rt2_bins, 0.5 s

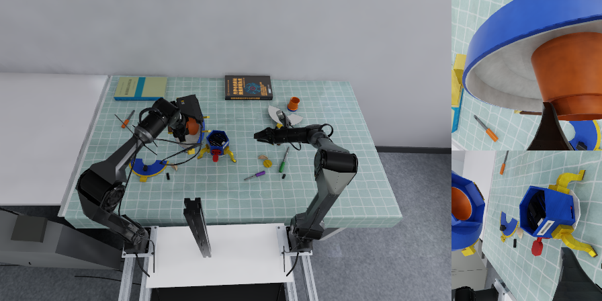R 367 -161 159, 25 85 -47, 20 -52 -83, 27. L 350 141 257, 46 -2 -89, -86 -26 -44, 47. Camera -194 -8 968, 52 -2 -85, -1 -100 2

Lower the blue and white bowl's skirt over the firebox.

0 128 128 128 128 128 128 185 125 115 139 168 119 71 251
